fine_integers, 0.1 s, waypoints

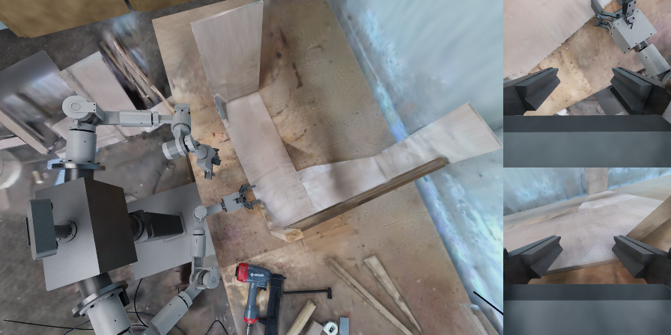R 597 -4 35, 94 8 -33, 2 -98 -19, 73. L 428 156 255, 9 -4 -99, -49 -87 -1, 73. Camera 514 -156 1404, 7 22 -97, 95 -30 0
59704,-439,3479,-24303,1438,-17034,7250,42833,15632,25478,30182,-7919,1596,7289

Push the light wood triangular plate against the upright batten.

59707,-1152,3363,-24314,1532,-16969,7391,42598,15249,25421,30109,-7976,1579,7419
